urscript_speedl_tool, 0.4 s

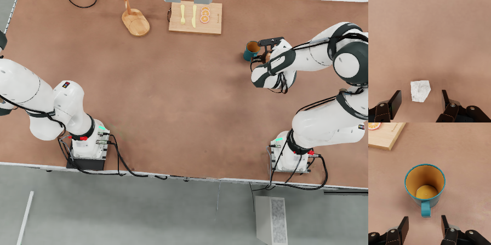R 414 1094 707, -10 83 55, 98 0 18, 53. L -815 1167 466, 0 100 0, 98 0 17, 64. Camera 1204, 0 96 29, 100 0 0

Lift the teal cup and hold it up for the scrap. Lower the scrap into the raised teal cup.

speedl(in_tool([0.000, 0.002, 0.038, 0.00, 0.00, 0.00]), a=5) # right
rq_move(99) # right
speedl(in_tool([0.001, -0.001, 0.023, 0.00, 0.00, 0.00]), a=5) # left
rq_move(71) # left
